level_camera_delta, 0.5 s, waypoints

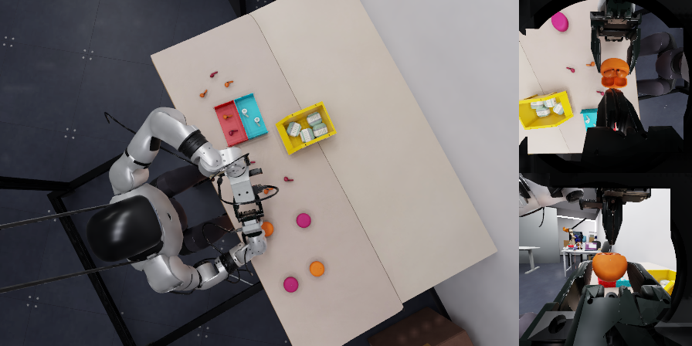R -43 928 18, -23 -25 94, 97 -3 23, 49. L -47 888 54, 10 97 -23, -96 4 -26, 1. Camera 1077, 0 100 8, 100 0 0

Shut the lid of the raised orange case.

R500500500500500500457 L495500500496504499499
